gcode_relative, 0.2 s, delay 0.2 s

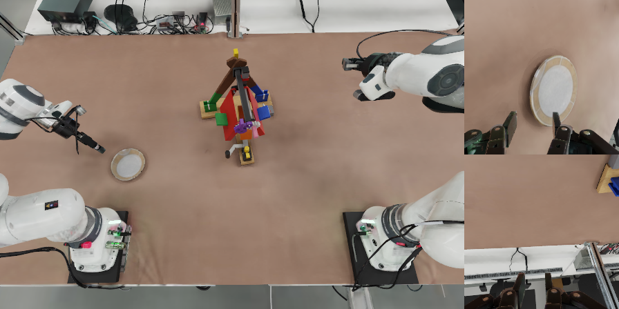R 526 -378 303, 75 18 -64, -16 98 8, 24. L 297 567 67, -35 -59 -73, -37 -63 68, 44. Camera -53 19 934, 35 1 -94, 0 -100 -1

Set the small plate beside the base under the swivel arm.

T2 G91 G1 X0.5 Y-0.8 Z0.1 A-0.2 B0.0 C0.1 S44.6
